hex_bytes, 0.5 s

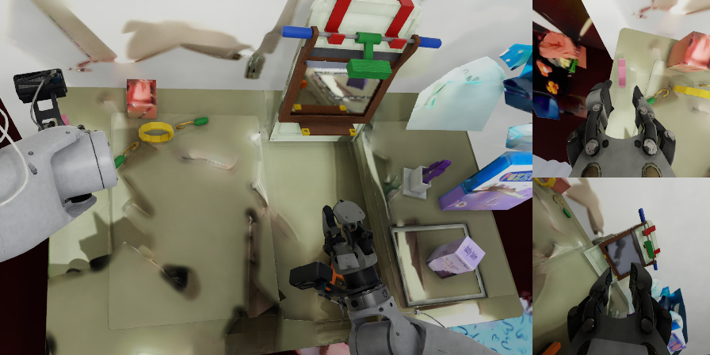R 303 716 253, -38 -13 92, 41 -91 4, 31. L -164 782 369, -22 80 55, 93 0 37, 34. Camera 866, 22 90 37, 97 -24 0

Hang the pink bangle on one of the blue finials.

800800800800800800C178088088F38107FA808BAD
